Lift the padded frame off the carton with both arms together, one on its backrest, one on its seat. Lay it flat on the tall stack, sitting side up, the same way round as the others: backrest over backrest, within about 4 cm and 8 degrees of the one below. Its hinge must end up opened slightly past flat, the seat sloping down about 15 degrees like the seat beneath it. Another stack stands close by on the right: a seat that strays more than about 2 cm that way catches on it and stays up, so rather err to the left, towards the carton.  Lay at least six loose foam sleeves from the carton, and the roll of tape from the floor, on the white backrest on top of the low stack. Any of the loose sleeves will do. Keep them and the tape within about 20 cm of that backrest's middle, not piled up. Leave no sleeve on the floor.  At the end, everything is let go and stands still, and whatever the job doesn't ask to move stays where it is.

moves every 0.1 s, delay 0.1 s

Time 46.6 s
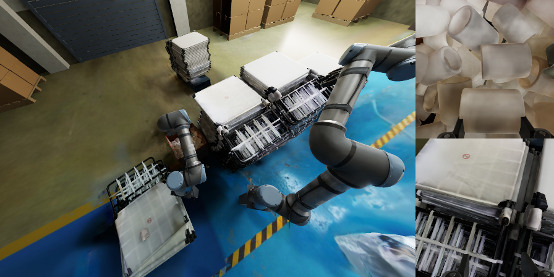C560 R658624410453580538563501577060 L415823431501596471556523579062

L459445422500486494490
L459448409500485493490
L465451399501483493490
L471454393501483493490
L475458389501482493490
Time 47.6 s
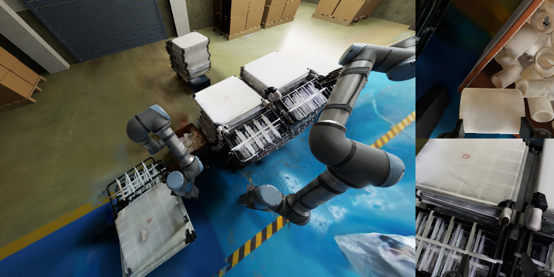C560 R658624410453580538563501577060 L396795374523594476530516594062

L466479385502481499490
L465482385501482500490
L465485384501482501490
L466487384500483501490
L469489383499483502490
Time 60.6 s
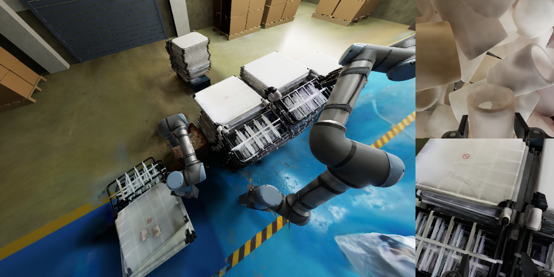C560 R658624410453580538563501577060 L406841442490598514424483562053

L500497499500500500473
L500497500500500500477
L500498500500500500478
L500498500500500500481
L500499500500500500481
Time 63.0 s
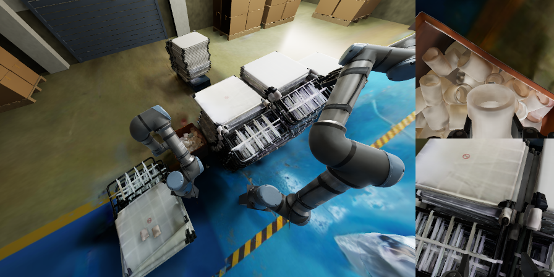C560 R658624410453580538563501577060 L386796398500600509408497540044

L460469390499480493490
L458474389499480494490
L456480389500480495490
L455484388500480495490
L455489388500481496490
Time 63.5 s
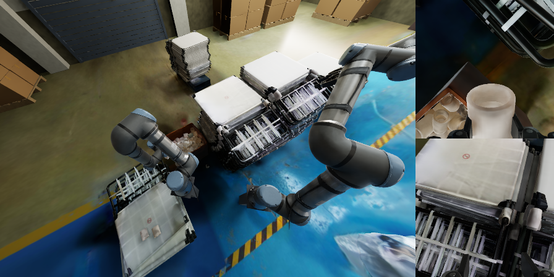C560 R658624410453580538563501577060 L374787364505599509402503520044

L456493387500481497490
L458496386500481497490
L460498385500481497490
L461499383501481498490
L463500383502480498490
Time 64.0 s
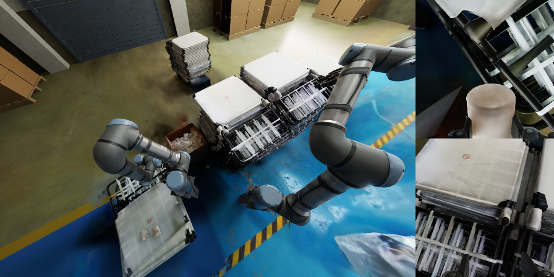C560 R658624410453580538563501577060 L360784330507599510400507500044

L464501382503479499490
L465502382504479500490
L465502382505478501490
L464503382505478502490
L465503381506478504490
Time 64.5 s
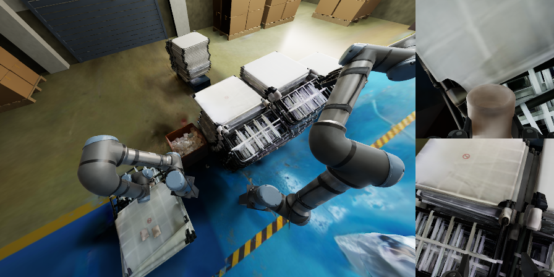C560 R658624410453580538563501577060 L350785295505599515403508479044

L465503381506478505490
L468502380506479506490
L470502379505479506490
L477502378505480507490
L483503378504480507490
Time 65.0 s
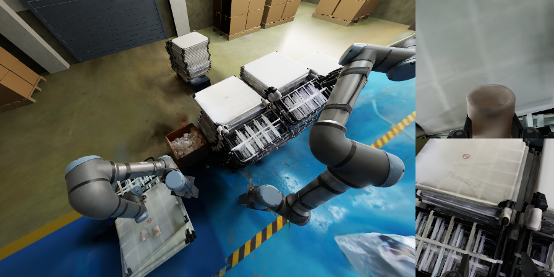C560 R658624410453580538563501577060 L340785259496598521409505458044

L491504385504482507490
L497506393503483506490
L501511411502486505490
L504515428502489504490
L504527451501492503490
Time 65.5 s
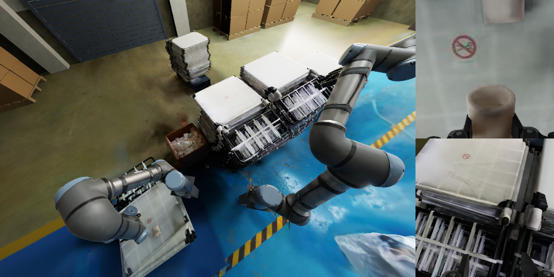C560 R658624410453580538563501577060 L337786226486596522418501443044

L503537470501495502490
L501539483500497501490
L500537492
L500527496
L500518498
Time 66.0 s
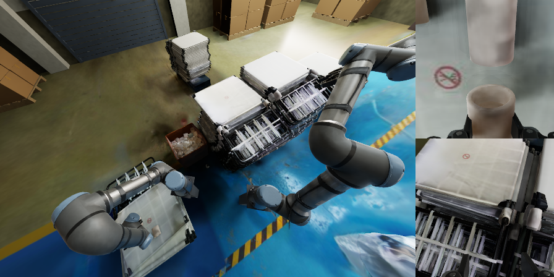C560 R658624410453580538563501577060 L338796217483596522421500438044

L500510498
L500506498
L500503499
hold
hold
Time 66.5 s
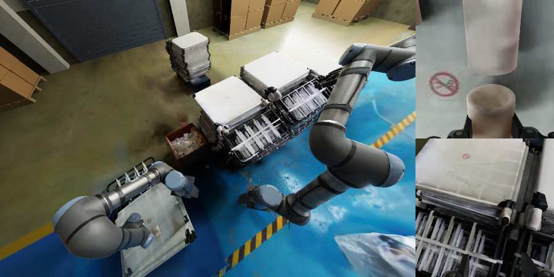C560 R658624410453580538563501577060 L338799217483596522421500438044

hold
hold
L500498499500500500518
L500498499500500500518
L500498499500500500518
L500497499500500500518
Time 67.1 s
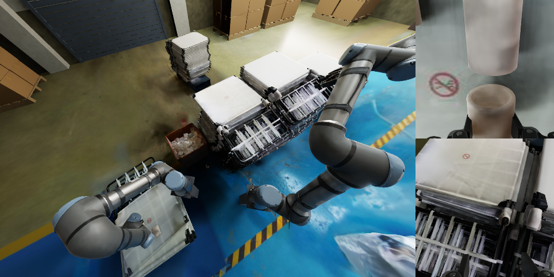C560 R658624410453580538563501577060 L338800217483596522421500438047

L501488497500500500513
L503480494
L505470493
L506464493
L504467511500500497500
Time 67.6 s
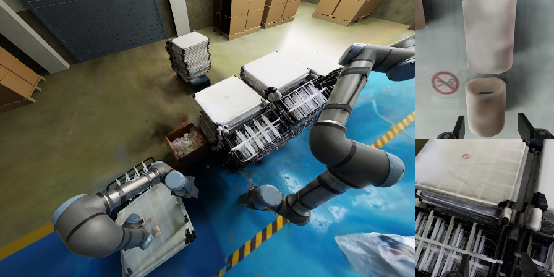C560 R658624410453580538563501577060 L339795215483596522422500438062

L501471529500499494500
L499480558499498489500
L497487583498497484500
L502493601495496482500
L506496611493496480500
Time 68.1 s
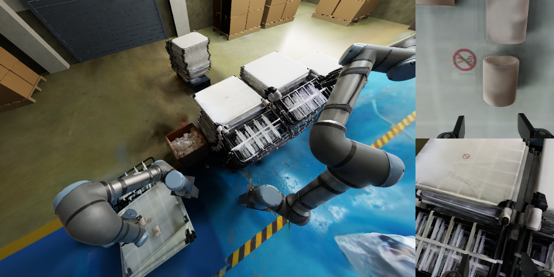C560 R658624410453580538563501577060 L338788226490597521423506437062

L514498616490496480500
L520499617487496481500
L525500618485496483500
L528500618484496485500
L529500617484496487500
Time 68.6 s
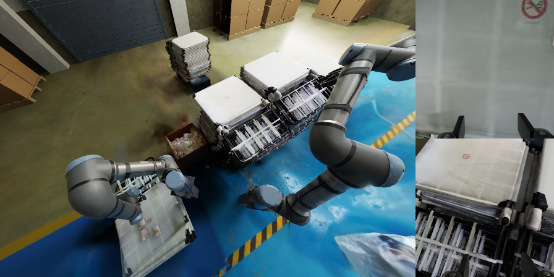C560 R658624410453580538563501577060 L341787261510599512428515432062

L530500617484496489500
L531501617485497491500
L533502617486497493500
L535502617487498494500
L536503616488499495500
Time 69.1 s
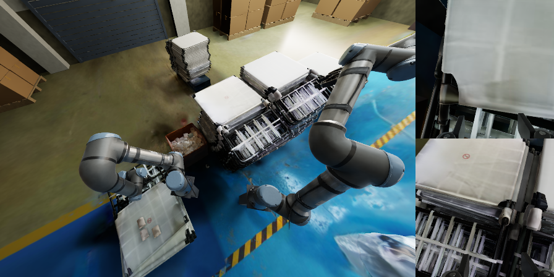C560 R658624410453580538563501577060 L349787296521598497432512427062

L539504615489499495504
L541505614490499496500
L544507614490499497506
L545509614490499497506
L546512613489498498500
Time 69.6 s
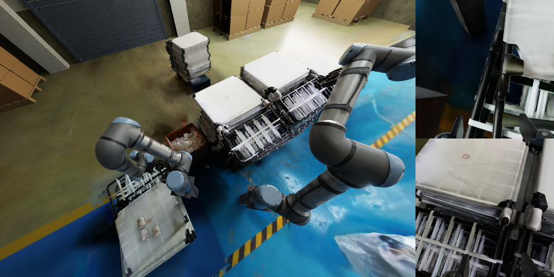C560 R658624410453580538563501577060 L359788331526596486434507425066

L546514613488498499500
L546518612488497501500
L546521612488497502500
L546525611488496503500
L545528611488496504500
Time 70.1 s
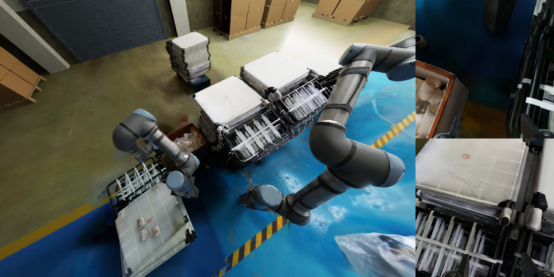C560 R658624410453580538563501577060 L371793365527593476436499423068

L546532609489495505500
L547535608489495506500
L552538604490495507500
L556541601490495507500
L559543590491495507500
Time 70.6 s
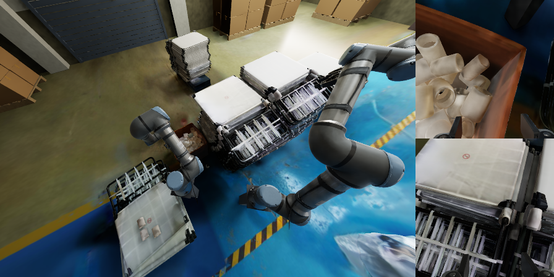C560 R658624410453580538563501577060 L384802398524591466440486421068

L561544580492495507500
L554544561494496506500
L547545545495497505500
L535549524497498503500
L524553509498499502500
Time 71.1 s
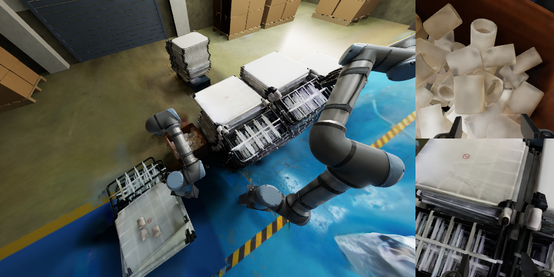C560 R658624410453580538563501577060 L399815421519590460445476420068

L516548500
L510543496
L506530496
L504519497
L503511498
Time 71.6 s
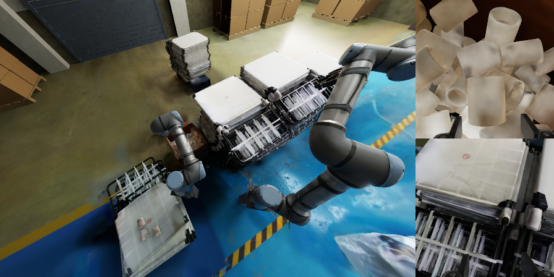C560 R658624410453580538563501577060 L404828422519589459446474420068

L502506499
L501503499
hold
hold
hold
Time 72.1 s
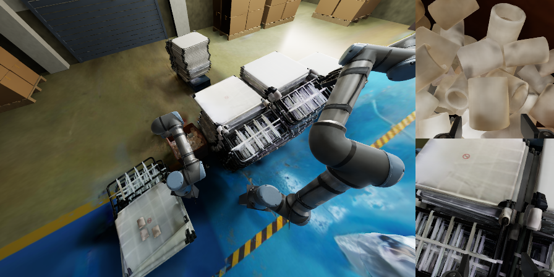C560 R658624410453580538563501577060 L405831421519589459446474420068

L500498500
L500498500
L500498500
L500498500
L500498500
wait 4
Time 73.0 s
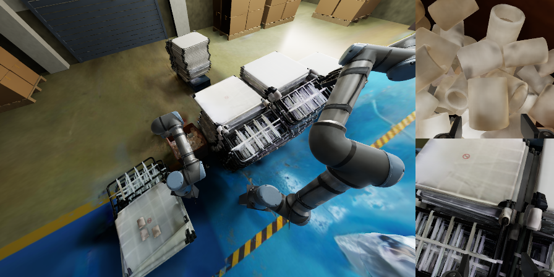C560 R658624410453580538563501577060 L405830421519589459446474420068

hold
L500503500
L501505499
L501507498
L502509497
L502510496
L502511496
L503511495
L503511495
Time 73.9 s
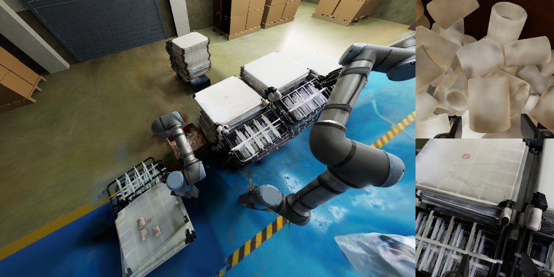C560 R658624410453580538563501577060 L405832421518589459446474420068

L503511495
L503511494
L502511494
L502511494
L502511495
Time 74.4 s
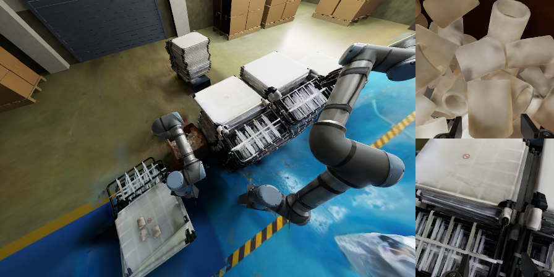C560 R658624410453580538563501577060 L406835420518589459446474420068

L502511495
L502510495
L502510495
L502509496
L501508496
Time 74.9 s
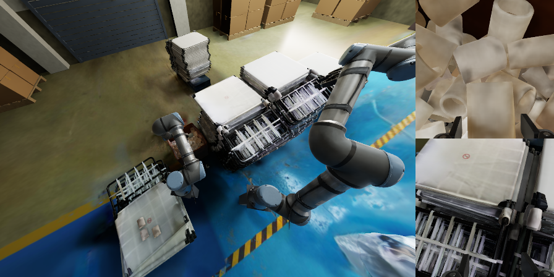C560 R658624410453580538563501577060 L406837418518589459446474420068

L501507497
L501505497
L500503498500500500490
L500501499500500500490
L500500499500500500485
